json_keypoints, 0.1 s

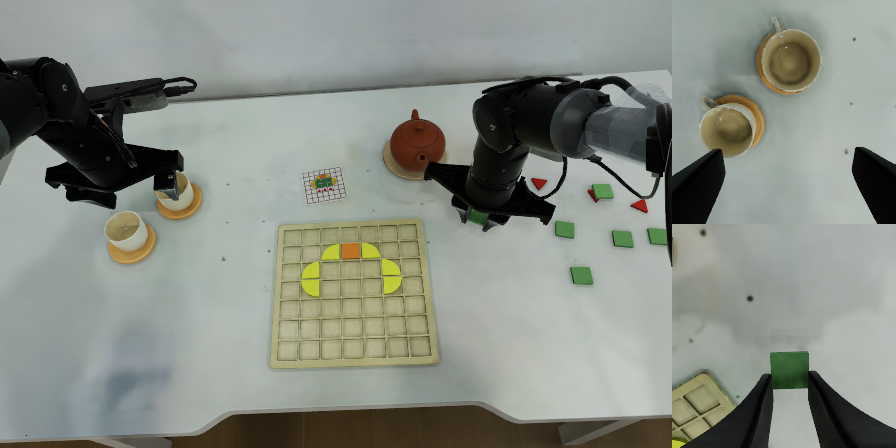R 384 -172 51, 8 -2 -100, -49 -87 -2, 24. L 411 288 120, 17 -2 -98, 6 -100 3, 83. Camera 20 -2 630, 54 4 -84, -3 -100 -7
{"right": {"points": [374.6, -169.2, 170.2, 395.0, -152.7, 51.1, 373.3, -190.8, 50.2]}, "left": {"points": [390.1, 290.4, 238.1, 413.8, 236.7, 121.4, 407.7, 339.7, 118.4]}}

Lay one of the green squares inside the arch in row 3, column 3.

{"right": {"points": [358.3, -97.3, 174.4, 368.8, -76.6, 55.5, 358.1, -107.2, 53.7]}, "left": {"points": [390.1, 290.2, 238.0, 413.8, 236.3, 121.3, 407.6, 339.7, 118.2]}}
